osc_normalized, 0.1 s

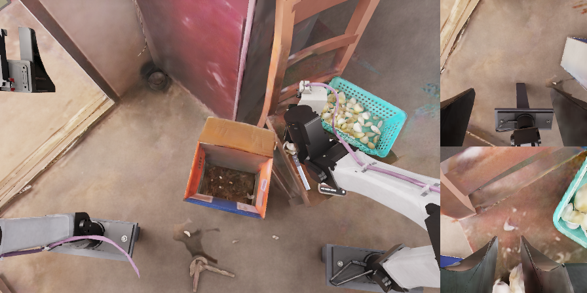R 359 -149 41, 81 4 -59, 5 -100 0, 25. L 280 407 308, 46 0 -89, 1 -100 1, 87. Camera 67 -1 735, 27 7 -96, 10 -99 -4

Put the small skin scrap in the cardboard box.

[0.010, -0.001, -0.018, 0.000, 0.000, 0.000, 0.44, 0.000, 0.000, 0.000, 0.000, 0.000, 0.000, -1.00]
